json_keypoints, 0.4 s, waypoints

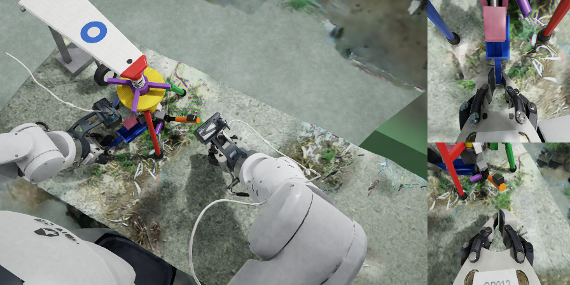R 465 -44 51, 27 77 -58, 94 -33 0, 0. L 342 174 20, 49 -16 -86, -32 -95 -1, 12. Camera 176 -213 956, 30 17 -94, 48 -88 0
{"right": {"points": [433.4, -136.4, 120.3, 456.0, -40.5, 51.1, 474.9, -47.0, 51.1]}, "left": {"points": [282.4, 193.4, 122.2, 336.4, 159.0, 19.4, 346.8, 189.7, 19.7]}}

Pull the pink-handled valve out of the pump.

{"right": {"points": [433.3, -136.4, 120.3, 455.9, -40.5, 51.0, 474.8, -47.1, 51.0]}, "left": {"points": [282.6, 193.6, 122.3, 334.5, 153.1, 19.5, 349.0, 195.7, 19.9]}}
